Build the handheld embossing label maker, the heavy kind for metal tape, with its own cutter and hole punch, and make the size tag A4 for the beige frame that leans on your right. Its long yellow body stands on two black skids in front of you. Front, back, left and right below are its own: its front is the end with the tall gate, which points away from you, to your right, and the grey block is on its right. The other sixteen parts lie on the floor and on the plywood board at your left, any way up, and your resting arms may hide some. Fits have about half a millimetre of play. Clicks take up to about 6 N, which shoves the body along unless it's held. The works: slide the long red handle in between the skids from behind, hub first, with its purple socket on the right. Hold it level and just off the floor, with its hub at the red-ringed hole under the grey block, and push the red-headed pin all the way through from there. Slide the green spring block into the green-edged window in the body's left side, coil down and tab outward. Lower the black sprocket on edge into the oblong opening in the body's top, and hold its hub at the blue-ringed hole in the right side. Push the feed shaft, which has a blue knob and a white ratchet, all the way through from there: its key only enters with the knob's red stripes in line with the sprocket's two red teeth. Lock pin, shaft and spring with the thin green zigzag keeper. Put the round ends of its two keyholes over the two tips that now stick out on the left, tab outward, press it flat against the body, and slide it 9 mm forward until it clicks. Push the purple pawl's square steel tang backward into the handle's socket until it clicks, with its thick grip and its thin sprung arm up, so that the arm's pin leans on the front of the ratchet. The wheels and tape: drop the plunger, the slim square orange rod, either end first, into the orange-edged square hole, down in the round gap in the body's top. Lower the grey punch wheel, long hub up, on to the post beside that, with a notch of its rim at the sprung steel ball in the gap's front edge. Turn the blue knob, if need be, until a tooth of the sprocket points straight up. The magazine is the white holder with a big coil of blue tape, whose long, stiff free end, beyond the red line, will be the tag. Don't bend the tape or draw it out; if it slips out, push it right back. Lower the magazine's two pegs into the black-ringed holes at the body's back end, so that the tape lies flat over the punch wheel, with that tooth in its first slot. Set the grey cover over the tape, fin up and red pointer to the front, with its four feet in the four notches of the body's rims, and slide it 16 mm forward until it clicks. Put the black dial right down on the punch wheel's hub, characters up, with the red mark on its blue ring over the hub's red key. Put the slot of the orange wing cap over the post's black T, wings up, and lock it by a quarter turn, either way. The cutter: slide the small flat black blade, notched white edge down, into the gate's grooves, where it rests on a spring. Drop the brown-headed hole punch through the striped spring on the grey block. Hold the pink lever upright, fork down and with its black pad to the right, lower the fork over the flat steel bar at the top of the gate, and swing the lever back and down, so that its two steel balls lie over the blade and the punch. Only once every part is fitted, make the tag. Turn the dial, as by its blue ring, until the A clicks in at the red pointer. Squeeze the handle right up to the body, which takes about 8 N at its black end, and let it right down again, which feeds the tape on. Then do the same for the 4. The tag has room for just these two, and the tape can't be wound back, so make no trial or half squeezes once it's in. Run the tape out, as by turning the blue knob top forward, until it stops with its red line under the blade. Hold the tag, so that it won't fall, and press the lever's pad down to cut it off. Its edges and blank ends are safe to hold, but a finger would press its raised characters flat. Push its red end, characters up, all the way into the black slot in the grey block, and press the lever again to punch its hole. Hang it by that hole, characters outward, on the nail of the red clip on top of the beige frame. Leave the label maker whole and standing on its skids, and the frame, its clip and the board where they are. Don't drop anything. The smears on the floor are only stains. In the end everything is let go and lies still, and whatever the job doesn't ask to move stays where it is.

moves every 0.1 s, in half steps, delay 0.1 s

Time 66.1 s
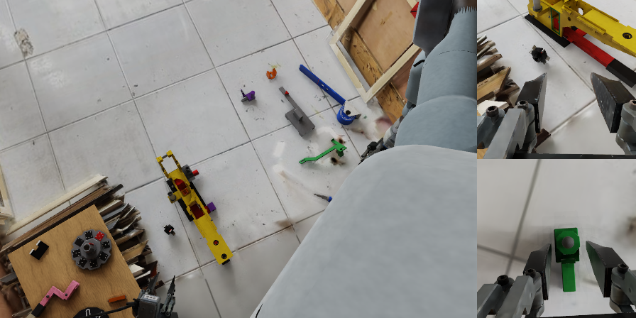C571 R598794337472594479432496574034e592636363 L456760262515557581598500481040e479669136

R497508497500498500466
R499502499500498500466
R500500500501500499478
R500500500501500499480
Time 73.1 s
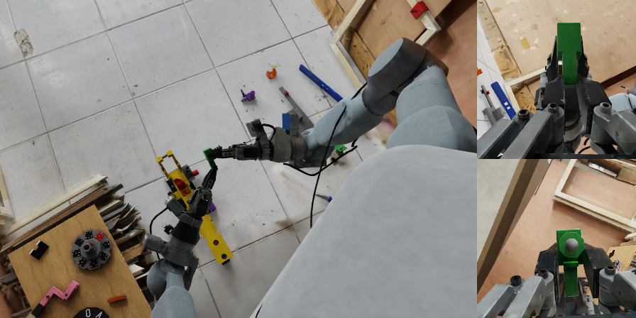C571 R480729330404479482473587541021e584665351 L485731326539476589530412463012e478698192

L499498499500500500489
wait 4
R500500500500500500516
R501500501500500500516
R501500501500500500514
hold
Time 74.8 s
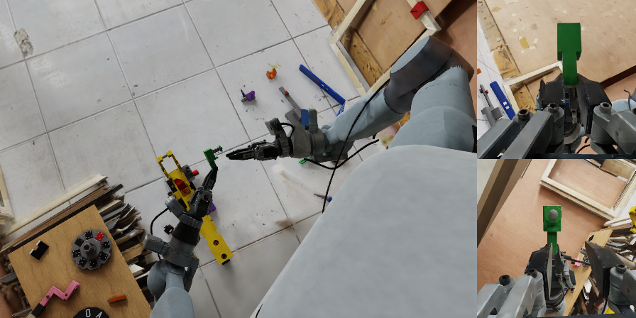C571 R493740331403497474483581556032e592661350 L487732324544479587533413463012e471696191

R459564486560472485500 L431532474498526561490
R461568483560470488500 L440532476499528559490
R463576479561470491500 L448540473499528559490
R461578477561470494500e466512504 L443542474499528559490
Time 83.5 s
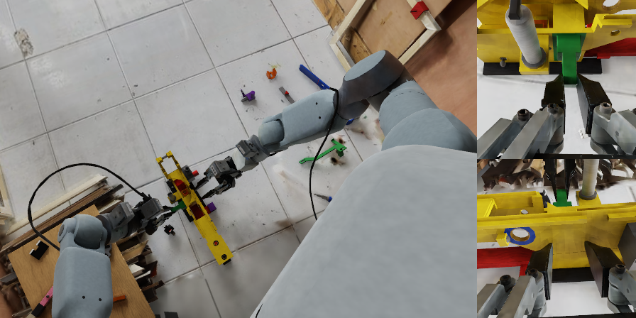C571 R468784317423548457450497586032e573672348 L455782306555575536554500416012e438675213

L517498511
L516498509
L516498509
L514496508
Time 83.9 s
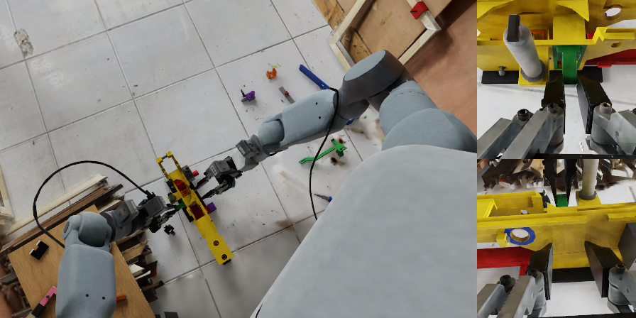C571 R468784317423548457450497586032e573672348 L457782308555575536554500416012e438676213

L513496507
L509496505
L507498504
L506498503
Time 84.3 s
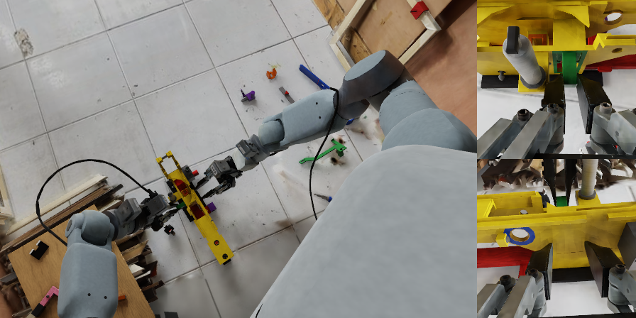C571 R469784317424548457450497587032e575671349 L458782309555576536555500416012e439676213

L506496503
L507496504
L507498504
L506498503
L506496503
L506496503
L507498504
L507498504
L506496503
L506496503
L506498503
L506498503
L506496503
L507496504
L507498504
R516488509 L501500499
R530478520 L494504495
R557468524497502497500 L494504495
R574464517496506493500 L496502496
R603478501493516488514e595454504 L496502496497498500514
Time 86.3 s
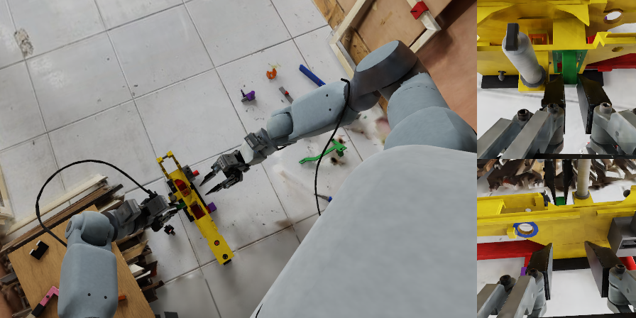C571 R478778322424549458452499588032e583665350 L458782309556575536554501416012e439676213

R621492488488524483514e602456491 L496502496497498500508
R637504477485524481511 L496500496499500501506
R633502485487526482500 L497500497
R631502489487526485500 L486484489
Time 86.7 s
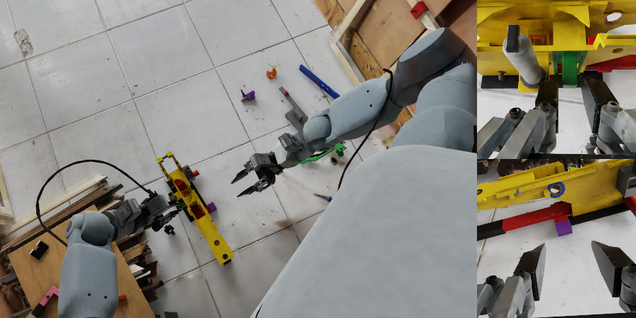C571 R503778321423555468469511595045e599656350 L459782309556575536554500416019e438676212

R637506483485524483500 L471470481
R638510484484524482500 L470458480499482501508
R638510487483524484500e553466479 L478456482499466501508
R638514487483524484500e552474474 L501472476500450500510
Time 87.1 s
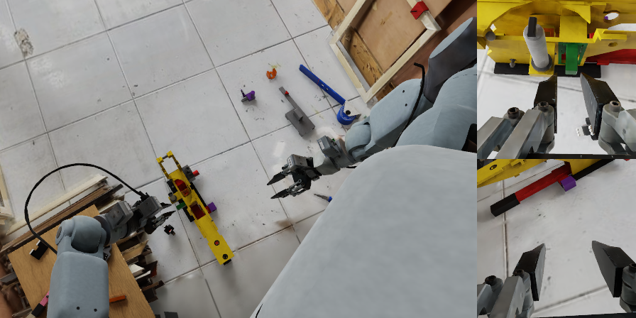C571 R529779318424560475488525596045e609648349 L453775306549576542565500424025e437675201

R638516493484526485500 L513488477500438500506
R637516497485526486500 L522496471500436500500
R640520494483524486500 L522494474500436500500
R644522490481524485500 L519494477500436500500
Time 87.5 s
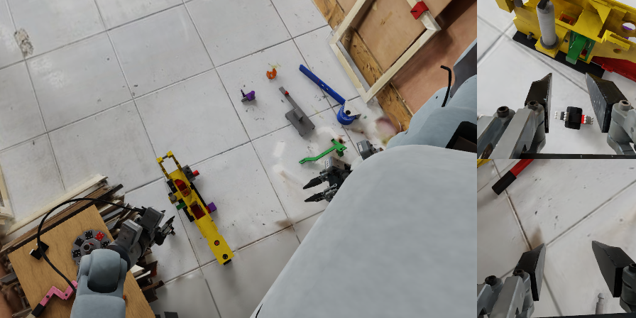C571 R555781316425564482510538592045e617645343 L453774302523577560593501463031e444678179

R644524493483524486500e541504456 L518496475500434500500
R643522488481522488500e546512445 L518502473499434499500e607544441
R644524498481526488500 L518504473497434497500
R591516506491514492500 L516506474500434497500
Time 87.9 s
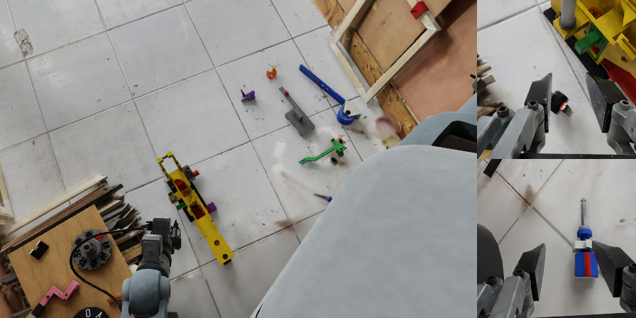C571 R581784314427567486529549582045e623646337 L454775299491577563599502512031e464686167

R538508503 L512508473499434499500
R500500506e514496485 L510516469497432497500
R499500504e516494483 L512514473498432496500
R500500506 L512518470497432497500e617526542
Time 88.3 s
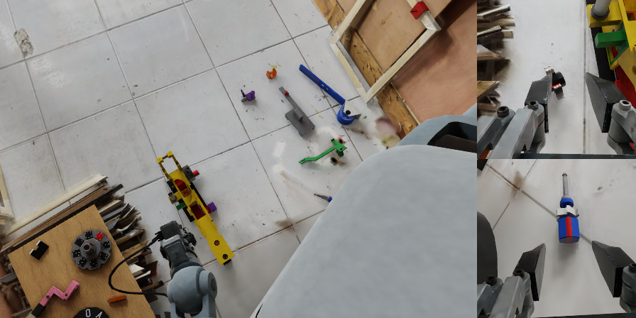C571 R586785314428568486530549582045e626647333 L455776296462578551582502558031e489694169

L509522467497432497500e601520553
L509518481497462497500
L508512491497490497500
L493506490
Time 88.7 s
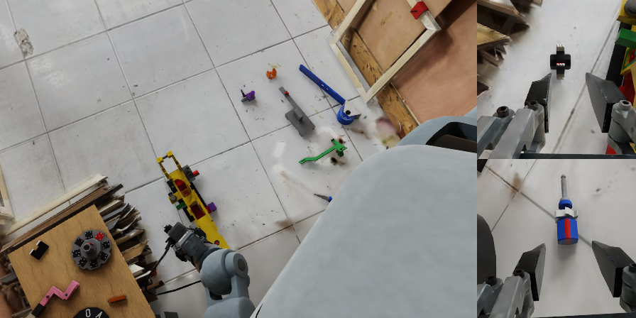C571 R585785314428568486531549582045e627647332 L456778293451579537561501579031e505697175

L497502494
L498502496
L498504496
L498504496
L498502496
L497502497
L497502497
L497502497
L497502494
L497502494
L497502497
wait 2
R489512498500500497500 L490516505
R477520495500498497500 L482526510501500499500
R469518495499498499500 L479528511e461504510
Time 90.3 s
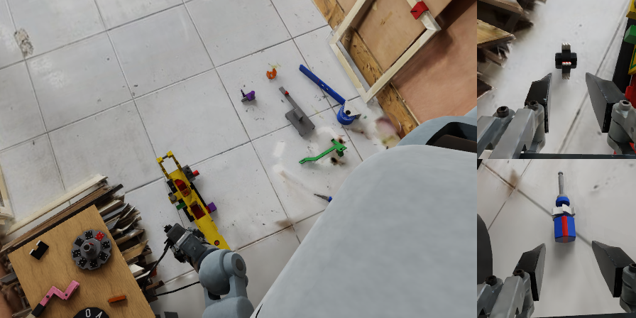C571 R584787315429569486531548582045e626647332 L454781293451579537561501579031e503697176

R474516492 L482522510e458504507
R480514492500498497500e509506484 L485516508501502501500
R488508492e512502481 L493508504
R487504502500502500490 L494510503500502500491
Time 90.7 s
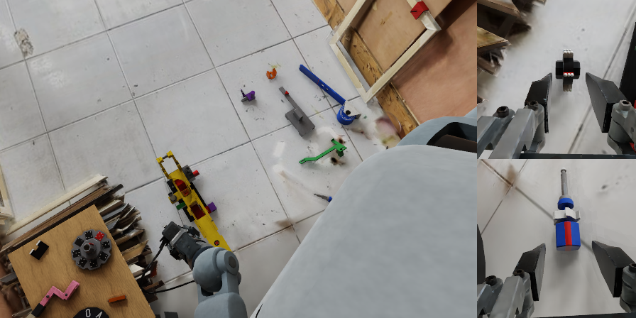C571 R581790313431570484530548582045e626649331 L451784294451579538561500579031e497698178

R490508499500502500490 L495510506500502500491e473500505
R487512496500502500493 L493512507500500500493e469500507
R486512498 L490512507
R487510499e506512481 L492510506
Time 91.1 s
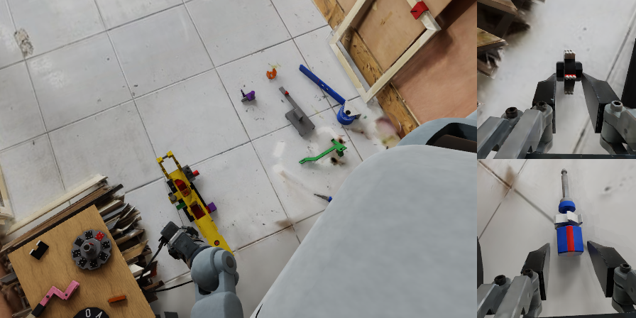C571 R579791313431571485531548582037e627650329 L450787296451579538561500579022e494698179

R493506499501500501464e509508478 L496506504500502500478
R499502501501502501464 L499502504500502500478
R501502501500500500476 L500500503500500500487e483498501
R500502500500500500478 L501500501500500500492e483498501
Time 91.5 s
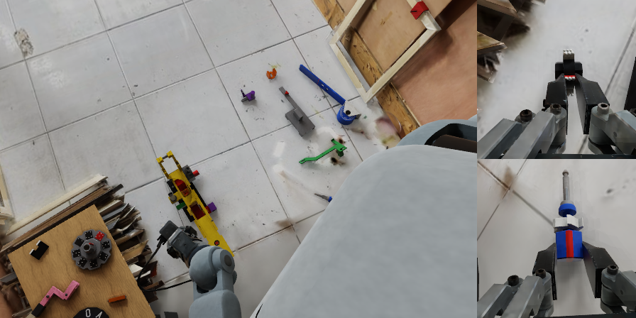C571 R578792313431570485531548582024e628651327 L450787296452579538561499579009e493698180

R500500500500500500478 L500500500499502501492
R500500500500500500478 L499500499499502501492
R499494499 L497494500
R499486499 L499486499
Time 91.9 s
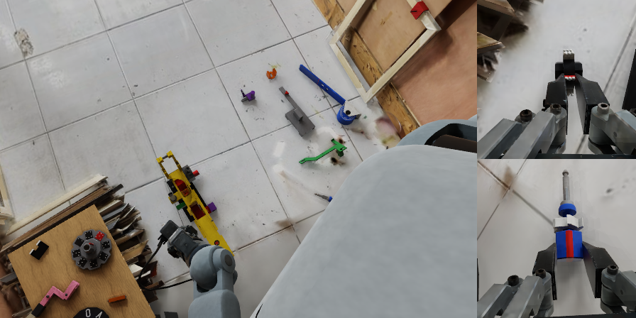C571 R578792313431571485531548582024e628649328 L450787296452579537561500579009e491698179

R499462499 L499460501
R497440500 L501438501
R494456497e512460511 L500454503
R493484493e510488493 L500482503e490498493
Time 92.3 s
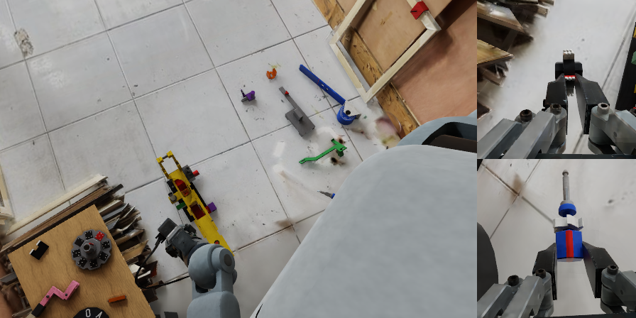C571 R579784313431571485530547583024e629643331 L450778297451579538562500579009e491698178

R493498496 L500502497e490498496
R497500497
hold
hold
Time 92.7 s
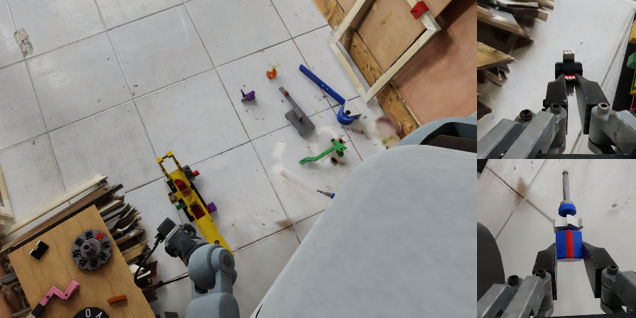C571 R578784313431571485531548582024e630642331 L450779296452579538562500579009e490698177

hold
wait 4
R449486507509488505490 L533464517487514485492
R399474515519474512490 L566428538472528471492
R362464524523470519490 L573396568472534468492
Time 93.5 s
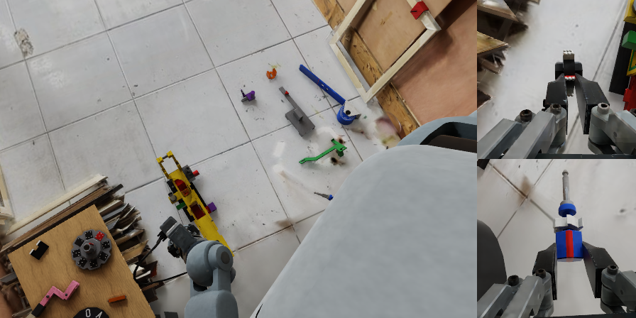C571 R570782314430569483521543588024e629642332 L458775297465588531570503572009e484697182

R363466523522472518490e489504512 L574404570468536470492e286458628
R366468523520472519490e492514503 L557452542465538478492e286438631
R365468527522474521490 L549478535466536484492e334434630
R366472525521472522490 L519494518479522494492e398448585
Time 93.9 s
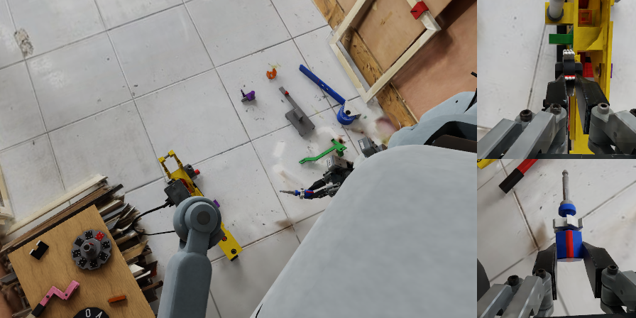C571 R544777318426563477496530595024e625644335 L472764307488598518583500556009e463693199

R365472524518472522490 L493500507494506503492
R365476527518472522490 L497506494
R366480528518472525490 Le465476511
R368484530516472526490e452578490 Le455468516
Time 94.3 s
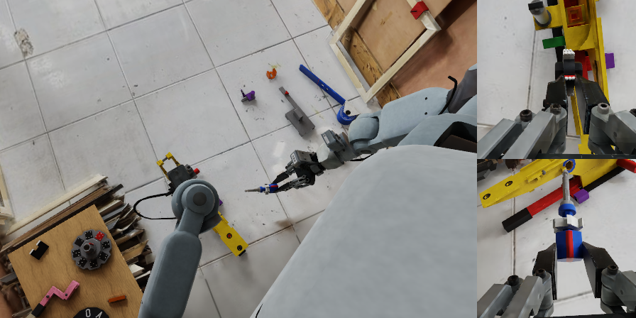C571 R518772321423554467471516594024e618655335 L472764308487598516584502555009e452687207

R369486531515472525490e437582491
R368486535515474525490
R368486535515472525490 Le469474515
R423494524508484515490 Le471474514
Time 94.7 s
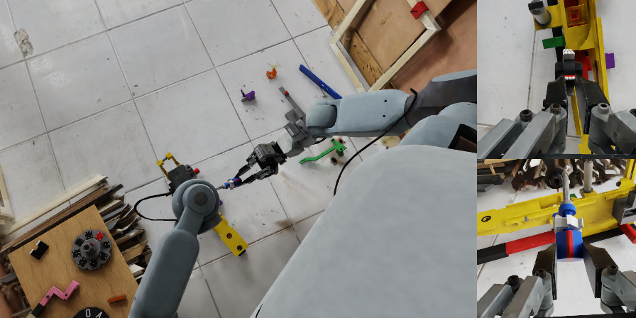C571 R492769325422544455450499586024e607668335 L472764308487598516584502555009e447684209

R475502515
R510510504
R503504500
hold
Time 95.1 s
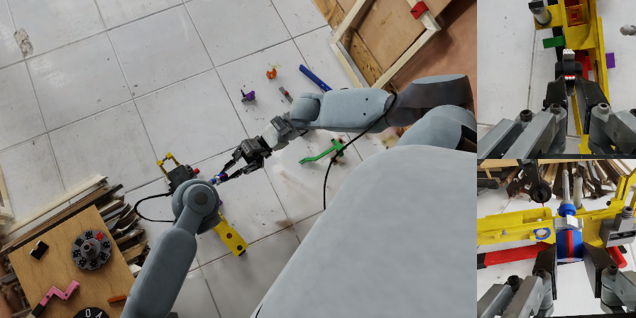C571 R488769327422543454449498586024e601672335 L471764308487598516584502554009e444681211

hold
L504500501499498499492
L509500503499494499492
L509500505499492499492e484482523
L513502504500494497492e474474528
L511504505499496499492
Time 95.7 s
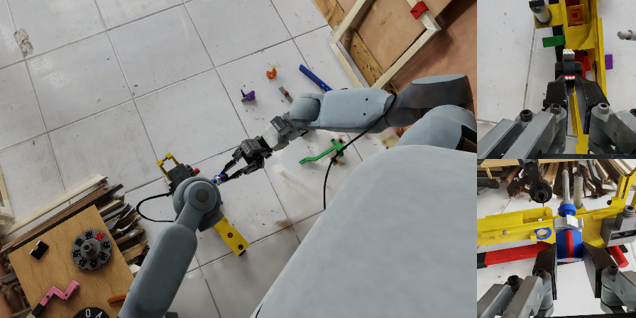C571 R488769327422543454449498586024e601672335 L472764309487598515581502558009e443680213

L511504502497494500492
L500500500500500500492
L500500500500500500492
hold
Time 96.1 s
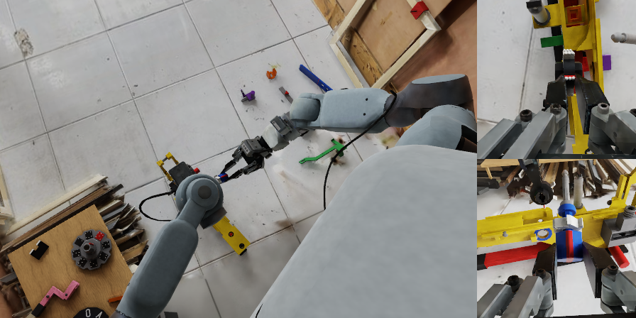C571 R488769327422543454449498586024e601672335 L473764309487598514580502560009e442678215

hold
hold
hold
L504496501
L507492501499496499492
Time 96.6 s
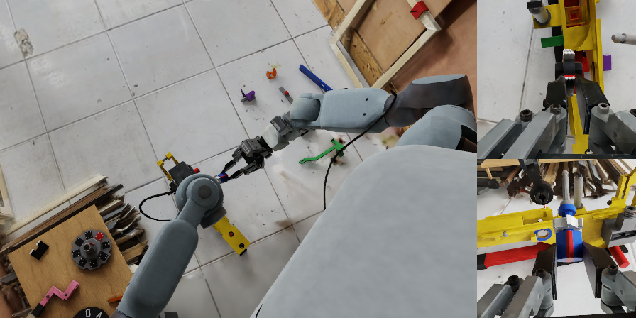C571 R488769327422543454449498586024e601672335 L473764309486598514580503560009e441678216

L513496504499492499492e488484522
L516500507500492497492e487480526
L510502507500494500492
L507504504499492499492
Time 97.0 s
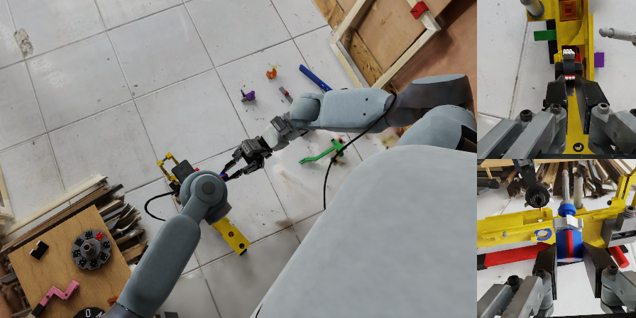C571 R488769327422543454449498586024e601672335 L475764310487598512576502565009e441676219

L513506504499492499492
L513506504499492499492e496488521
L510504504e488480522
L496498504
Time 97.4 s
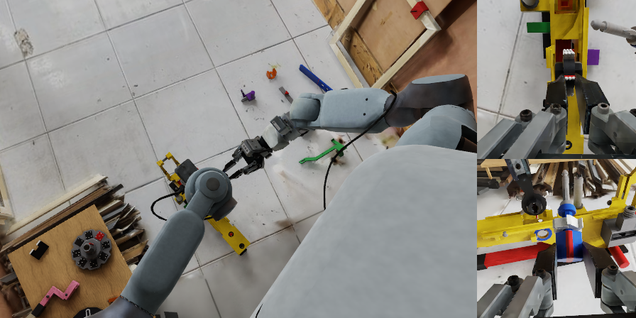C571 R488769327422543454449498586024e601672335 L478765311488599511573501568009e441676222

L496498502
hold
hold
L499504501
L497508503
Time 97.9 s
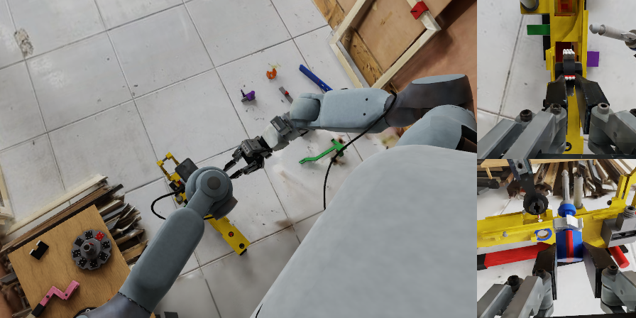C571 R488769327422543454449498586024e601672335 L478765311488599511573502568009e440675223

L496514502
L497516500e492488509
L501512499e488484510
L497510500
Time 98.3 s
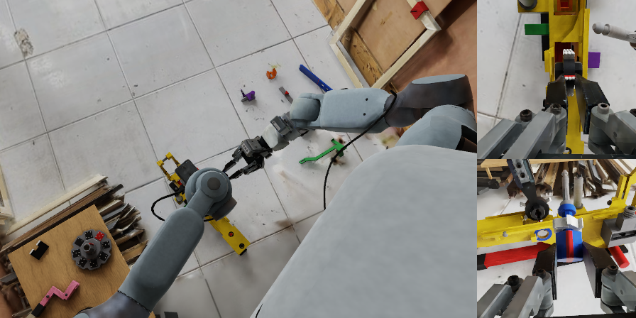C571 R488769327422543454449498586024e601672335 L478768311488599511573502568009e440674224

L497510503
L499514501
L500514500
L501516499
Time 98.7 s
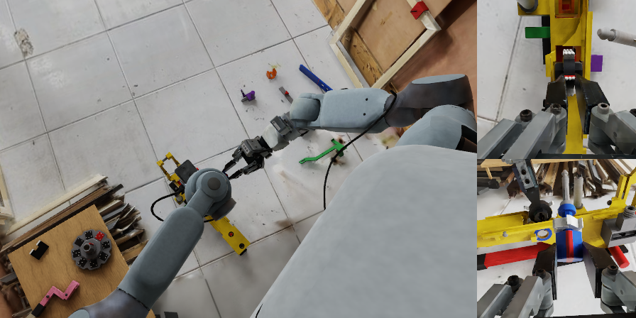C571 R488769327422543454449498586024e601672335 L477770311488599511573502568009e439673225

L501518499e497496506
L501514499e496494507
L500510500
L499512501
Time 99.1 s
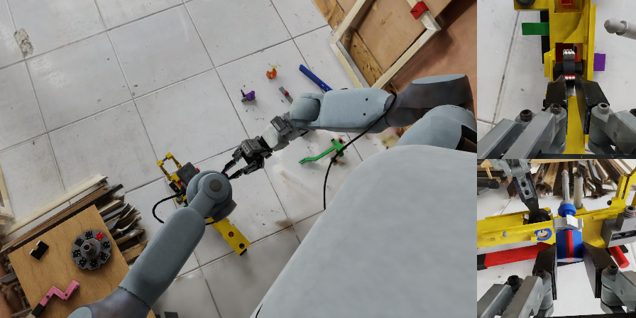C571 R488769327422543454449498586024e601672335 L477772311488599511573502568009e439673226

L499512501
L500514500
L501516499
L503514497
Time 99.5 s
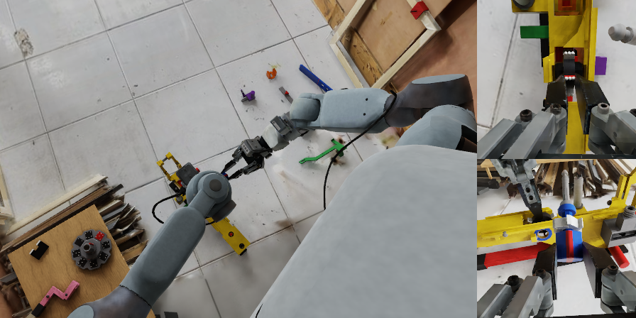C571 R488769327422543454449498586024e601672335 L477775311488599511573502568009e440673226

L503508497
hold
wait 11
R523504508509494484490
R546508516520486470490
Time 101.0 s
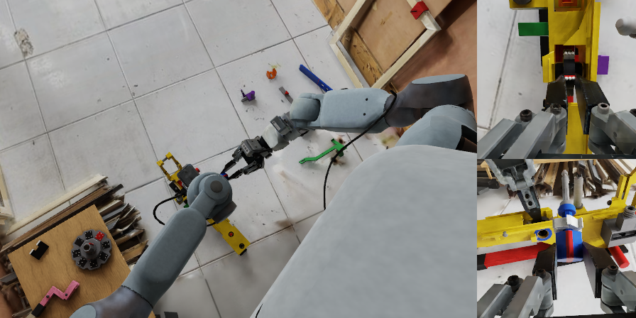C571 R490771327425547454447499585024e601670337 L477776311488599511573502568009e440674226

R544520514531478461490
R530538500537474455490
R499534480527480468490
R479528470518486481490
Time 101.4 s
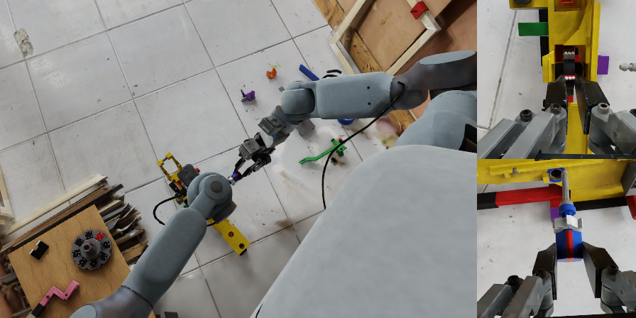C571 R498777330447574458436498577024e602664342 L477776311488599511573502568009e440674226

R484518476508494491490
R490502488
hold
hold
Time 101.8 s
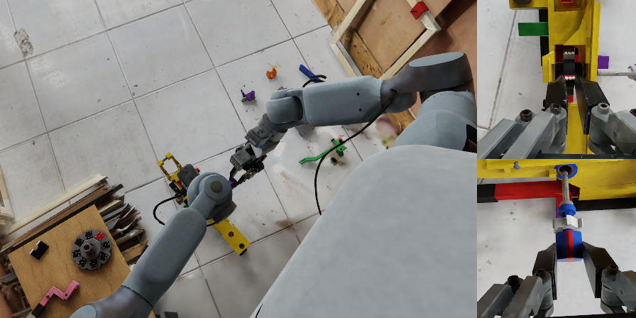C571 R496780327454579461433497574024e599666343 L477776311488599511573502568009e440674226

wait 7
R499500499
R494498497500500503490
R490498493
R488500489
R488500486
R487498488
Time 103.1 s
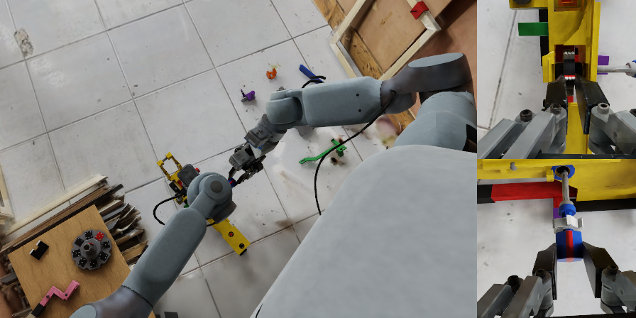C571 R494780326453579461433496574024e598667343 L477776311488599511573502568009e440674226

R488498486
R487498485
R483496484
R485496486
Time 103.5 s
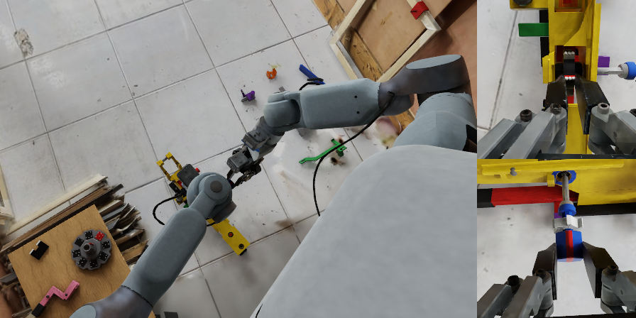C571 R493781324453579461433497574024e598668342 L477776311487599511573502568009e440674226

R487498488
R484498488
R481498485
R486498489
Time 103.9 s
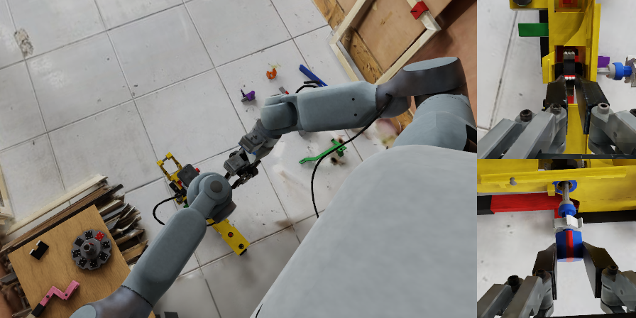C571 R491781322453579461433497574024e597669342 L477776311487599511573502568009e440674226

R488498489
R488498489
R490498490
R491498492
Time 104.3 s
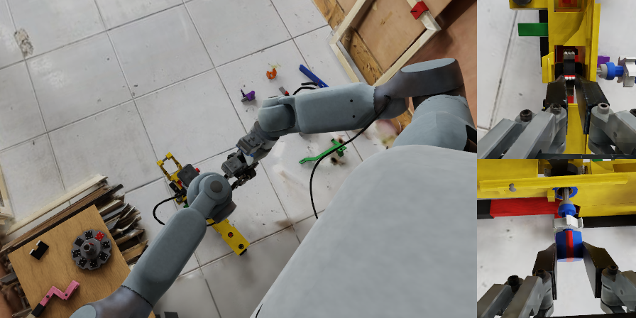C571 R490781321453579461433497574024e596669342 L477776311487599511573502568009e440674226

R491496492
R491496492
R491496492
R491496492
R491496492
R491496492
R496496496
R501496499503502500490
R500496497497502494490
R498496496490500488490
R493496499494500495490
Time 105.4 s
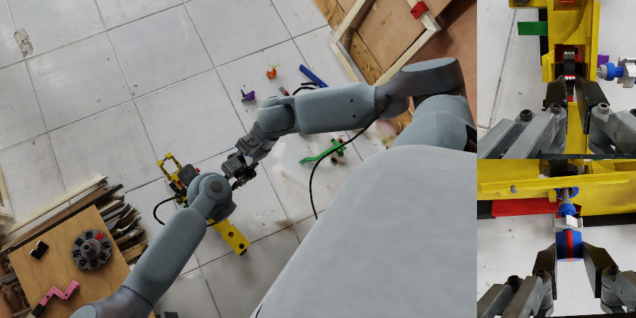C571 R491780321456580460433500575024e596669342 L477776311488599511573502568009e440674226

R491498497504500504490
R494498497513500512490
R497498497519500518490
R497498497509500511490
